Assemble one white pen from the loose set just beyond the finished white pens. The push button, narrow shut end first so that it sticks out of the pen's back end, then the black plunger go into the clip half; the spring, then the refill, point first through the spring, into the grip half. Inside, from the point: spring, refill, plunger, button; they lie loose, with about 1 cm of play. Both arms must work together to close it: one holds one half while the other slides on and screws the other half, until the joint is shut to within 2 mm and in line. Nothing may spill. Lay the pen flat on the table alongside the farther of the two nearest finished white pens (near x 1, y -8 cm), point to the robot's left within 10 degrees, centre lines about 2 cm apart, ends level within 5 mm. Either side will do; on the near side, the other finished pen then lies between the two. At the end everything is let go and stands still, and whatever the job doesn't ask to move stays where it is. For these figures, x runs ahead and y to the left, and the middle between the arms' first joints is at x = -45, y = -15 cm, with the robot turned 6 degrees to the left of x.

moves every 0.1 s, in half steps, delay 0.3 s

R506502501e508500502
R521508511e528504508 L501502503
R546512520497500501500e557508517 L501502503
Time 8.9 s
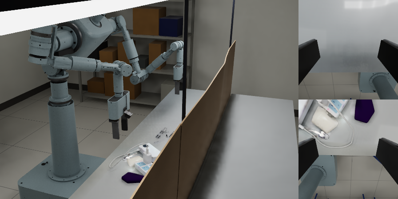C520 R467663605501600500467500406088e402560554 L549676792501600498466498406088e488654819

R567516531495502502500e584512529
R584522550e603514544
R596526567497502501500e615520557
R603530587496502500500e623528575
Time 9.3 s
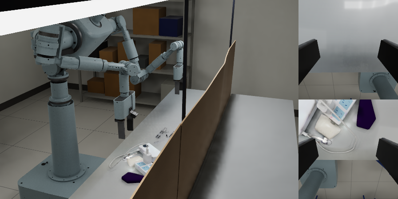C520 R477665608501600497466498406088e412561559 L549676792501600498466498406088e488654819

R606532611498502499500e625534592
R599534633e622538606
R590536650500502500500e613540620
R576534663503504499500e600542631
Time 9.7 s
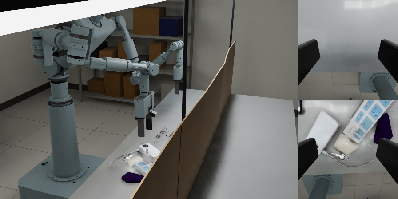C520 R501670625502600494463495407088e437566574 L549676792501600498466498406088e488654819

R559532673504502500500e583542633
R543530670506502501500e567540633
R526524664506504501500e551536625
R511520644505504503500e537530613
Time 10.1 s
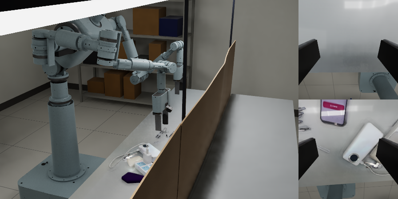C520 R519676657502600495460496409088e458574599 L549676792501600498466498406088e488654819

R502516624e524524595
R496512593504500502500e514518571
R493508555e506512540
R495504522e501506514
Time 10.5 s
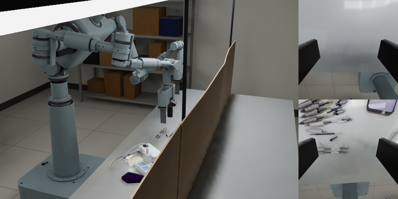C520 R524680688501600499457499410088e467580622 L549676792501600498466498406088e488654819

R496504507
R495504504
R495504504
R496504503
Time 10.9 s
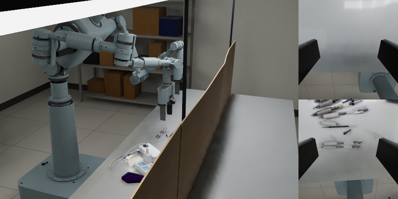C520 R524681694501600500457500410088e469582629 L549676792501600498466498406088e488654819

R496502503
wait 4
Re499500497
R500502500503496499500e499502497
R501506503504490500500e498506495
R501510503504484500500e498510495
R502512505507480499500e497512489
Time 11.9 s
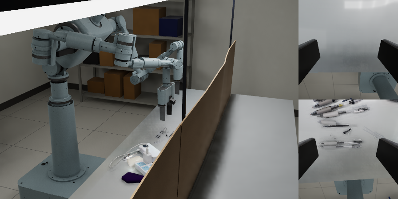C520 R523681695501600501458501409088e469582629 L549676792501600498466498406088e488654819

R503514506508476498500e496514486
R503518506509472496500e495516484
R502518508511470497500e493518480
R503520506512468495500e493520480
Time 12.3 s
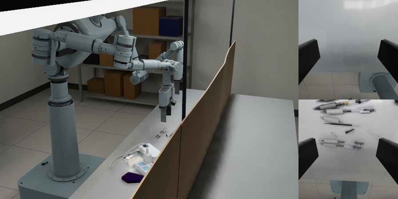C520 R523684696501600505472505404088e468584627 L549676792501600498466498406088e488654819

R505520507513466493500e492522477
R504520505511464492500e489522478
R503522506512462490500e489524478
R505522507513462489500e488524476
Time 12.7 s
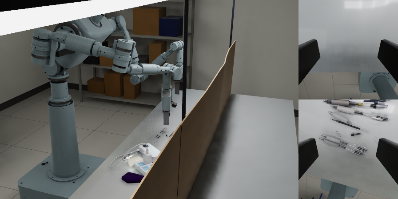C520 R525688698503599514498514401088e466589623 L549676792501600498466498406088e488654819

R506520506512462486500e486524475
R505520503510460485500e486526475
R504520500510462485500e485526476
R506520501511464483500e484524475
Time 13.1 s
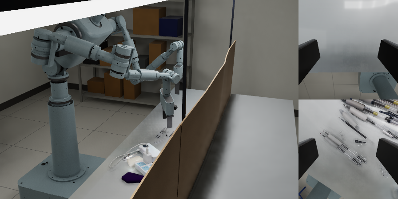C520 R526692700506597524529521407088e464594619 L549676792501600498466498406088e488654819

R507520499509464482500e485524478
R505518498508464481500e484524480
R505516498506466480500e484522480
R506514497506468480500e484522480
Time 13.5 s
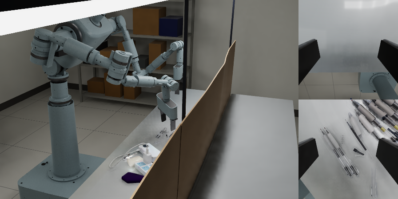C520 R528697700510594533558521421088e461599614 L549676792501600498466498406088e488654819

R506514497506470480500e484520480
R505514496503474481500e484518483
R505512496502476483500e485516485
R506510494501478485500e487514486
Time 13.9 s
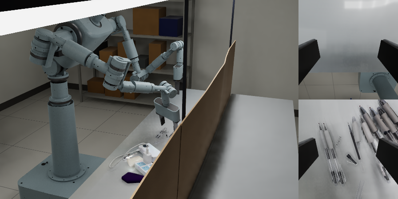C520 R529700700515591540579514440088e457603610 L549676792501600498466498406088e488654819

R504508493501482485500e487512486
R503506495502484488500e489512487
R503506495500488491500e491510491
R503504499501492494500e494506494
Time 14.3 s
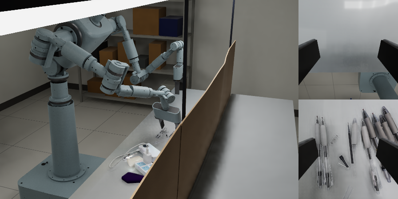C520 R530702699519588544589504454088e455606608 L549676792501600498466498406088e488654819

R500502500500494496500e496502495
Re497500496
hold
hold
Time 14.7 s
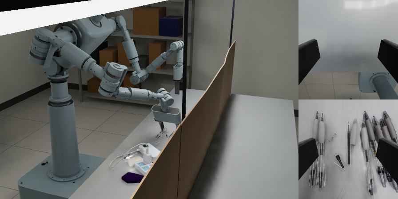C520 R531703698520587545592500460088e453608606 L549676792501600498466498406088e488654819

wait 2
R501500498501500498495
R501500498501500498495
R500500500500500500491
R499500502500500500491
R500500500500500500491
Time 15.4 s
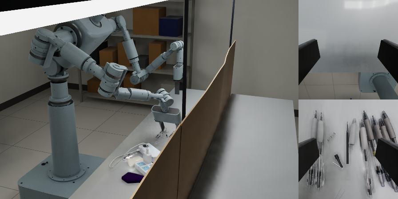C520 R531703698520587545592499460084e453608606 L549676792501600498466498406088e488654819

R501500498500500500491
R500500500500500500491
R500500500500500500491
R500500500500500500491
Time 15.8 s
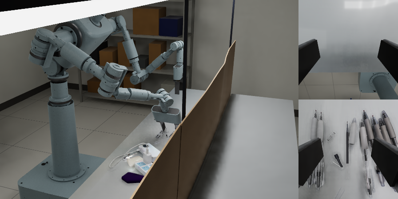C520 R531703698520587545592499460070e453608606 L549676792501600498466498406088e488654819

R500500500500500500491
R500500500500500500491
R500500500500500500491
R500500500500500500491
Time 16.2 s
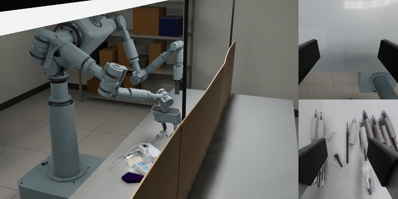C520 R531703698520587545592499460056e453608606 L549676792501600498466498406088e488654819

R500500500500500500491
R500500500500500500491
R500500500500500500491
R500500500500500500491
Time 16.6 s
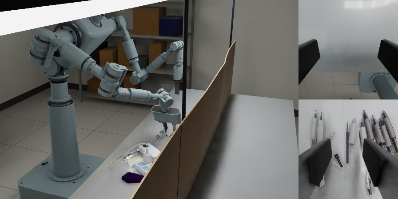C520 R531703698520587545592499460044e453608606 L549676792501600498466498406088e488654819

R500500500500500500491
R500500500500500500491
R500500500500500500491
R500500500500500500491
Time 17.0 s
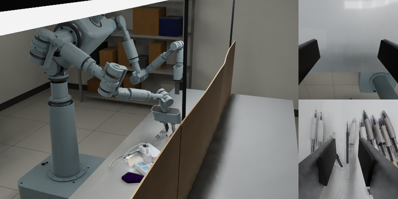C520 R531703698520587545592499460029e453608606 L549676792501600498466498406088e488654819

R500500500500500500491
R500500500500500500492
R500500500500500500495
hold
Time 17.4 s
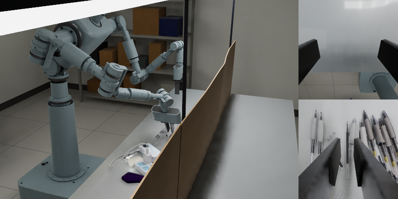C520 R531703698520587545592499460015e453608606 L549676792501600498466498406088e488654819

hold
hold
hold
R501504503
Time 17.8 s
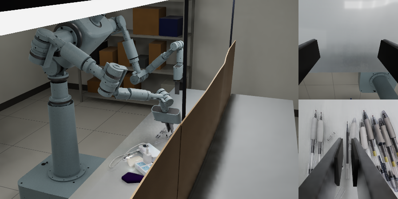C520 R531703698520587545592499460011e453608606 L549676792501600498466498406088e488654819

R501510503
R502518501
R500522500
R498514499
R500510500
R500512500
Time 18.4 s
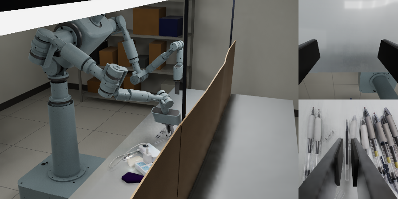C520 R531706698520587545592499460011e453610607 L549676792501600498466498406088e488654819

R500510500
R500508500
R500504500
R500502500
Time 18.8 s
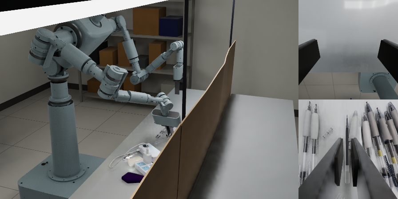C520 R531708698520587545592499460011e453611608 L549676792501600498466498406088e488654819

hold
hold
R500500500500498500495
R500500500500498500495
R502500501500500500496
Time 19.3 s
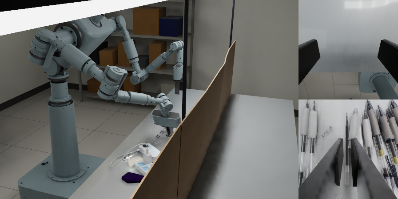C520 R531709698520587545592499460011e452612608 L549676792501600498466498406088e488654819

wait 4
R499490497500500500505
R498478495
R500476496
R499478497
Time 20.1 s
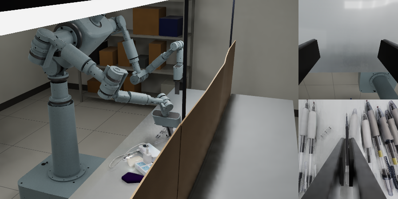C520 R531709698520587546592499461004e453611608 L549676792501600498466498406088e488654819

R500478500
R501478498
R501486498
R501496498
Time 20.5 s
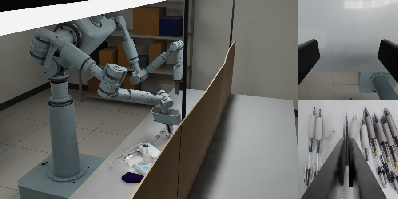C520 R531703698520587546592499461004e453609606 L549676792501600498466498406088e488654819

hold
hold
R495500502498498499500e498500499
R478502499492496498500e498498492
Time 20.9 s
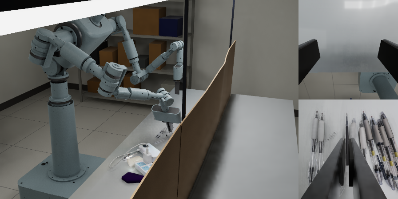C520 R531702698520587546592499461004e453608605 L549676792501600498466498406088e488654819

R461502497485492494500e494496486
R451496494482488488500e491494479
R450490491479488484500e489492474
R456484490481488481500e491490475
R463476494485490478500e489490474
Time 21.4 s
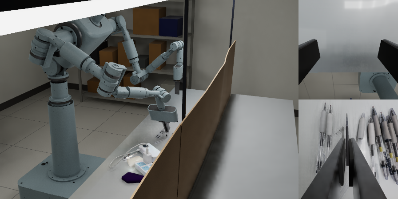C520 R523702697522590538594491467004e452607602 L549676792501600498466498406088e488654819

R472472494487492477500e491492479
R480474499492494482500e492494485
R488482501497496489500e496496491
R497492501e497498496
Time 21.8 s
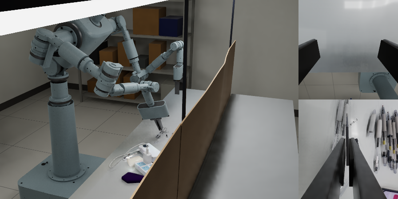C520 R515697695534590528593472476004e450605598 L549676792501600498466498406088e488654819

R500500500
hold
hold
hold
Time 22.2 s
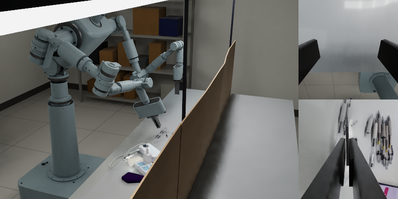C520 R513695695538588527592467478004e449605595 L549676792501600498466498406088e488654819

R497502496499500497500e498502499
R494506490497500494500e491506491
R487510486497498489500e483510484
R481512485500496484500e475514475
R472512485500494479500e467516469
R464506490501492478500e465518468
